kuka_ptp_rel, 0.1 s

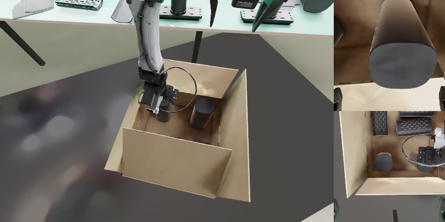R joints 141 99 87 -66 -8 -33, -297 33 158, -25 3 -97, 10 99 0, 98. L joints 170 153 70 -23 -3 4, -271 219 -226, 27 -10 -96, 26 97 -3, 98. Camera -664 152 378, 46 6 -88, 10 -99 -1

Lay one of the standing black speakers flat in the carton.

L: PTP_REL {A1 0.00, A2 0.07, A3 0.13, A4 -0.12, A5 -0.06, A6 -0.06}
